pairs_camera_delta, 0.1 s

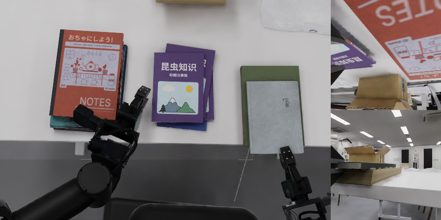R 335 120 1125, -24 -94 22, 0 22 97, 7. L -60 -39 1105, 36 -66 66, 20 -63 -75, 33. Camera 1152, 0 -22 -98

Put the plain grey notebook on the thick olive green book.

R: position x=+0 y=+0 z=+0 rotation rx=+0.1 ry=+0.0 rz=+0.0 grip=-7 | L: position x=+0 y=+0 z=+0 grip=+1
